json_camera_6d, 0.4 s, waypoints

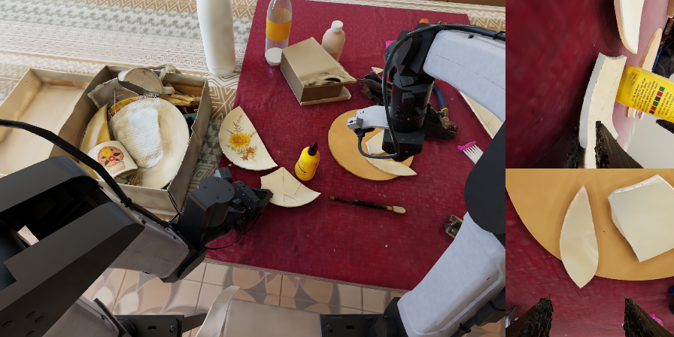R 318 -43 567, 33 52 79, 34 -84 42, 47. L 31 60 579, 68 -26 68, 30 -75 -58, 12. Camera 561, 0 -45 -89
{"right": {"position": [0.318, -0.043, 0.567], "rotation": [-0.881, -0.130, 0.455, 0.340, -0.842, 0.419], "gripper": 0.047}, "left": {"position": [0.031, 0.060, 0.579], "rotation": [-0.667, -0.605, 0.435, 0.302, -0.753, -0.584], "gripper": 0.012}}

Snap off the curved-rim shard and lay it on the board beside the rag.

{"right": {"position": [0.319, -0.050, 0.559], "rotation": [-0.800, -0.431, 0.417, 0.588, -0.701, 0.404], "gripper": 0.048}, "left": {"position": [0.029, 0.058, 0.574], "rotation": [-0.665, -0.607, 0.436, 0.290, -0.747, -0.597], "gripper": 0.000}}
